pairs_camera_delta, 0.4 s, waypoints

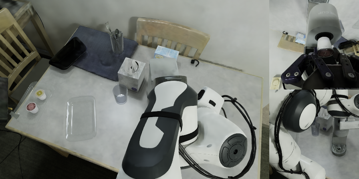R 130 37 696, -15 -21 97, -98 19 -11, 46. Camera 946, 0 -51 -86

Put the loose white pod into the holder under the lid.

position x=+1 y=+7 z=+5 rotation rx=-0.3 ry=+0.0 rz=+0.2 grip=-40
